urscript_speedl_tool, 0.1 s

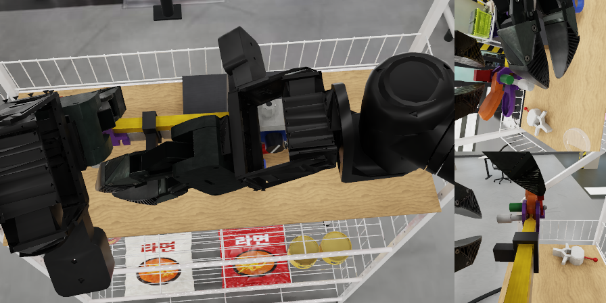R -133 570 223, -84 54 -6, 54 84 5, 24. L -156 516 308, -6 73 68, -98 9 -17, 22. Camera 774, 0 90 43, 100 0 0

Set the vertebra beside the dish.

speedl(in_tool([-0.003, 0.047, -0.040, -0.41, 0.30, -0.33]), a=5) # right
rq_move(206) # right
speedl(in_tool([-0.007, 0.002, -0.039, 0.00, 0.00, 0.00]), a=5) # left
rq_move(193) # left
